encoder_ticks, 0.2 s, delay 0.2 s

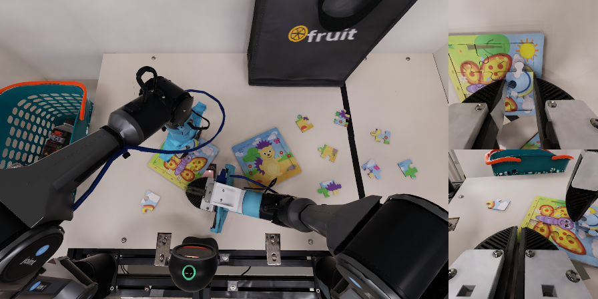R joints 41 113 -24 -37 -62 4, 194 63 21, 20 90 -38, 98 -21 1, 4. L joints -36 114 -84 2 65 -92, 321 75 26, 1 2 -100, 85 -52 0, 38. Camera 143 -26 585, 28 1 -96, 1 -100 -1
2514,3330,1773,1627,1343,2092,4,1644,3347,1095,2066,2785,996,38

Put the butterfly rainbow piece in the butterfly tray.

2512,3346,1782,1624,1384,2091,4,1641,3347,1106,2062,2767,994,33
